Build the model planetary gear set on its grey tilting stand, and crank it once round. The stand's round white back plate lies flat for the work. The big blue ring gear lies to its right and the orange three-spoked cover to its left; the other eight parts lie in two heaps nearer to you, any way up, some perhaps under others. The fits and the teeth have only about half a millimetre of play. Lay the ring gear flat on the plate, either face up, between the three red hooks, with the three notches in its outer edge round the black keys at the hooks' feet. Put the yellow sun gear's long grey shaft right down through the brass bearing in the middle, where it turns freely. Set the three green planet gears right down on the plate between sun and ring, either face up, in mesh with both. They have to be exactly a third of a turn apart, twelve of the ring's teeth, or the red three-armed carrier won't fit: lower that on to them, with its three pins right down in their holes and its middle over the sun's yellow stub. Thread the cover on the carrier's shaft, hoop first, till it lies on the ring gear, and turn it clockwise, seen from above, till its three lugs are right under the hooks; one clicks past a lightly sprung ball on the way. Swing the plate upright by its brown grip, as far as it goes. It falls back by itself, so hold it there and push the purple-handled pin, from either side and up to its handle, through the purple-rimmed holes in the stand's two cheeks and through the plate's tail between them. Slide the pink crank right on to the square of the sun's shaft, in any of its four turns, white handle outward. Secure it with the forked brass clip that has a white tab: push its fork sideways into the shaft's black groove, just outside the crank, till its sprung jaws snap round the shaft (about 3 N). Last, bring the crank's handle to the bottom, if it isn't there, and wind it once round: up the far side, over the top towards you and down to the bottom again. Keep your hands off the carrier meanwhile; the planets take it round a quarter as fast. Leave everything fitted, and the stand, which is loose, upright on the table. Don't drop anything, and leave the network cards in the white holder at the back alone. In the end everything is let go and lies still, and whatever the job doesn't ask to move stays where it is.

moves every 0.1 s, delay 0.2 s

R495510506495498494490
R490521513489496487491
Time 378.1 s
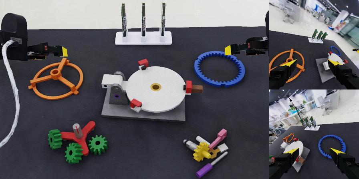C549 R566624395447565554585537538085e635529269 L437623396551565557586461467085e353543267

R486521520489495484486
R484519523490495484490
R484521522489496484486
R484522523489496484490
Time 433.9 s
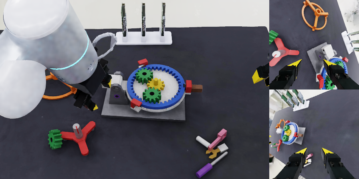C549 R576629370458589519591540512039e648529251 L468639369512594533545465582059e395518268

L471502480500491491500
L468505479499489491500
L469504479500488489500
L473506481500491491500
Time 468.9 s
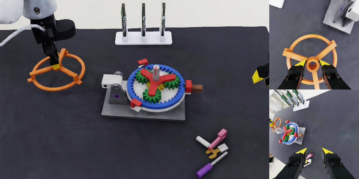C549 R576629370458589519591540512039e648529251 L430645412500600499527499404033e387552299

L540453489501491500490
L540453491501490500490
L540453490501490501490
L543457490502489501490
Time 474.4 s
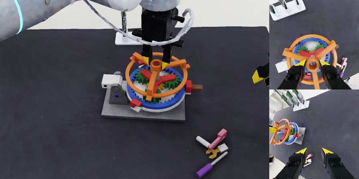C549 R576629370458589519591540512039e648529251 L508628388501600500591499458034e424542298

L500507500
L500513500
L499513499
L499512499
L499510500
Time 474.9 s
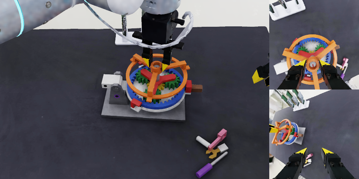C549 R576629370458589519591540512039e648529251 L508631388501600501591500458034e424543298

L499510500
L499509500
L500506500
L500504500
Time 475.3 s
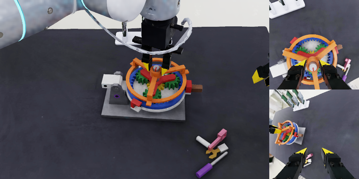C549 R576629370458589519591540512039e648529251 L508634388501600500591500457034e424544299

L500504500
L499504500
L499504500
L500504500
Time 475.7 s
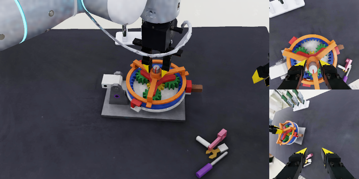C549 R576629370458589519591540512039e648529251 L508636388501600500591500458034e424545299

L500505500
L499504500
L499502500
hold
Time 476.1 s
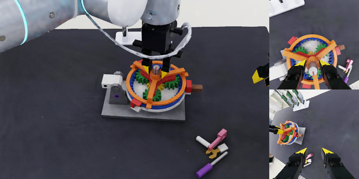C549 R576629370458589519591540512039e648529251 L508637388501600500591500458034e424545299

hold
L500502500
L500505500
L500506500
L500505500500505501490
L500503500500509501490
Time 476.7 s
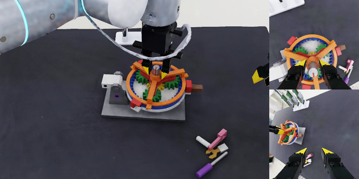C549 R576629370458589519591540512039e648529251 L508638388501600500591500458034e424545300

L501501500500510500490
L500501500500511500490
L500501500500512500490
L500501499500511500490
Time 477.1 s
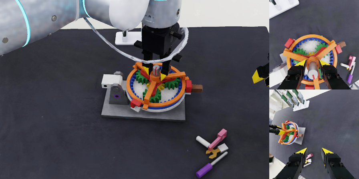C549 R576629370458589519591540512039e648529251 L508639388500600501584500446034e424546300

L500501499499511500490
L499501499499512500490
L500501500500511500490
L500501500500511500490
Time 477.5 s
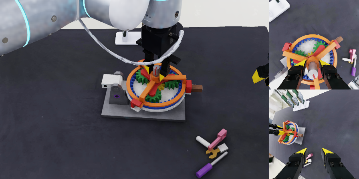C549 R576629370458589519591540512039e648529251 L508639388500600501575500434034e424546300

L500501499500512500490
L500500499500511500490
L499500499499506500490
hold
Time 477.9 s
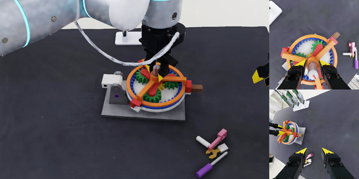C549 R576629370458589519591540512039e648529251 L509639388500600501561501421034e423547301

hold
hold
hold
L500501500500500500514
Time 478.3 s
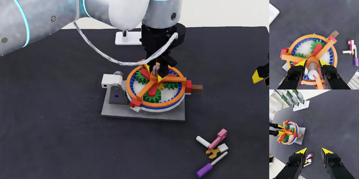C549 R576629370458589519591540512039e648529251 L508639388500600500559500419034e423547301

L500501500500500500506
hold
hold
hold
hold
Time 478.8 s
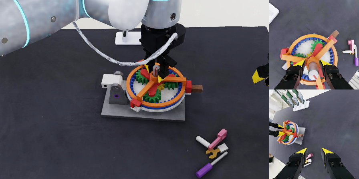C549 R576629370458589519591540512039e648529251 L508639388500600500559500419040e423547301

hold
L501490500
L500480500
L502469501
L502462503
L513457503502509499500
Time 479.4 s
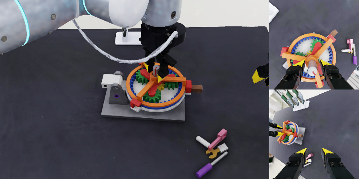C549 R576629370458589519591540512039e648529251 L508637387499600499558499419039e423546300

L524456501502517499500
L534470499501519498500
L538486497501519499500
L535508496500517500500
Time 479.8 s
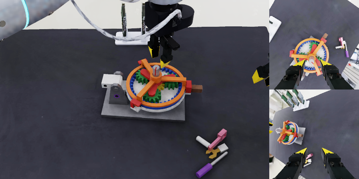C549 R576629370458589519591540512039e648529251 L512623387499600500544500410039e427544299

L533521496500516500500
L527523496500513500500
L526525495500512500495
L525524497500513499495
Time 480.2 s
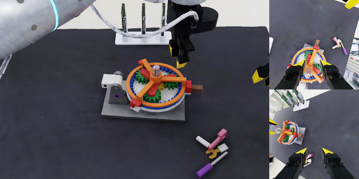C549 R576629370458589519591540512039e648529251 L524625386500600500521500402039e435548300

L523523497499512500500
L515515497499506500500
L513512498500505500500
L512511500500506499500
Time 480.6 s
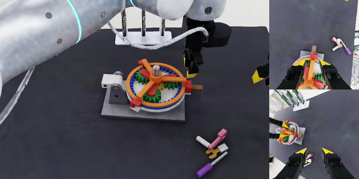C549 R576629370458589519591540512039e648529251 L531633385500600500505500400035e441553301

L512511499500506499500
L510510499500505500500
L508507499500503500500
L507505500500503500500
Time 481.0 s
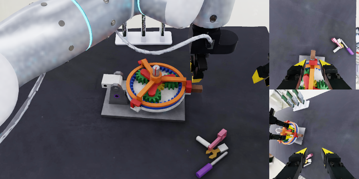C549 R576629370458589519591540512039e648529251 L536638385500600500496500400035e444556302

L506504500
L506504499500502500500
L506503499500503500500
L506503499
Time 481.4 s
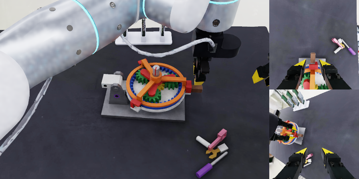C549 R576629370458589519591540512039e648529251 L538640385500600500492500400035e446558303

L505502500500501499500
L503500500
hold
hold
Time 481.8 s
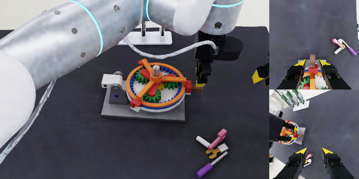C549 R576629370458589519591540512039e648529251 L540642384500600500489500401035e447560303

hold
L501508500
L500515500
L499515499
L499515498
L500513499
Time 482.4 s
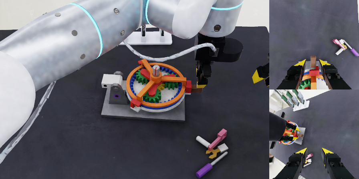C549 R576629370458589519591540512039e648529251 L540644385501600500489500401035e447560303

L499513499
L499511499
L499508499
L499507500
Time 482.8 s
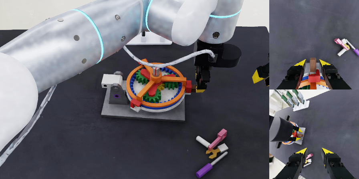C549 R576629370458589519591540512039e648529251 L540648384501600500489500401035e447562304

L499507500
L499508500
L499508499
L499507499
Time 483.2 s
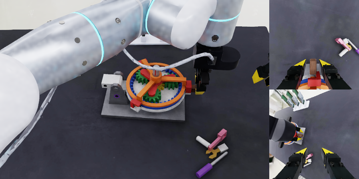C549 R576629370458589519591540512039e648529251 L540650385501600500489500401035e447563305

L499504499500501500465
L500502500500501500465
L499501500500500500480
L499500500500500500483
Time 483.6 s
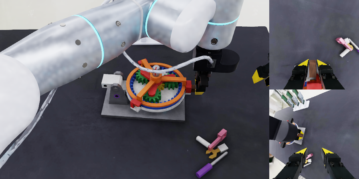C549 R576629370458589519591540512039e648529251 L540652384501600500488500401019e446563305

L499501500500500500483
L499501500500500500483
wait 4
R490505490497506497500 L500494500499500498490
R481511480494512494500 L501488500499500495490
R481510480495506496500 L500489501500499495490
R480512479495505496500 L500478502500499491490
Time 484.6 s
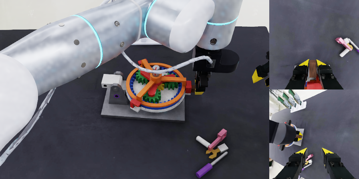C549 R575630369462590520592538502039e648528251 L540652384502600499488500401018e445563305

R479513478493512494500 L500468502499500487490
R482511481495506495500 L498473502499500490490
R482511481495504495500 L496469503499499489490
R482511481494510495500 L496463502499500485490
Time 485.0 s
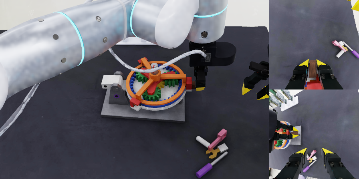C549 R569633363469593518593533487039e646526252 L540647384512599498488500401018e438561306

R481510482495506495500 L495465502499499486490
R480511480494506495495 L491463503499499486490
R480512479493510494495 L489461502498500484490
R482510482495507495500 L489466503498499486490
